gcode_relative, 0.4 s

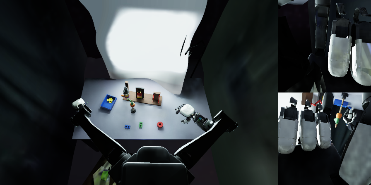R 347 -244 107, -23 65 -73, -82 -53 -22, 55, tips 42 116 75, 45 36 81, 22 79 11, 36 77 -2, 48 77 -19. L 403 532 40, 31 -25 -92, 63 77 0, 33, tips 19 -102 81, 20 -43 83, 16 -73 18, 32 -72 8, 49 -71 -4. Camera -127 50 1248, 51 3 -86, 6 -100 0

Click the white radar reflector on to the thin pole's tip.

T1 G91 G1 X0.0 Y0.0 Z0.0 A0.0 B0.0 C0.0 S60.0
T2 G91 G1 X0.7 Y0.8 Z1.0 A0.0 B0.0 C-0.1 S40.2
